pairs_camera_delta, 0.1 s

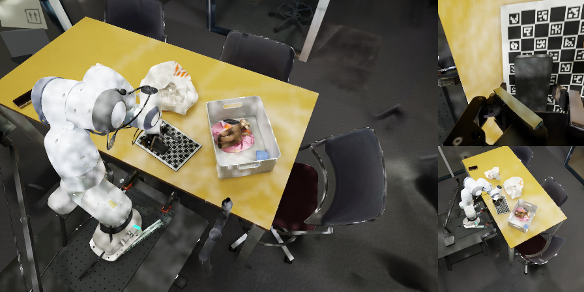R -322 -9 1284, -11 63 76, 60 -57 56, 70. Camera 1123, 2 -54 -84

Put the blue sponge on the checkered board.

position x=+35 y=-30 z=-54 rotation rx=+0.0 ry=+0.9 rz=+0.4 grip=-1
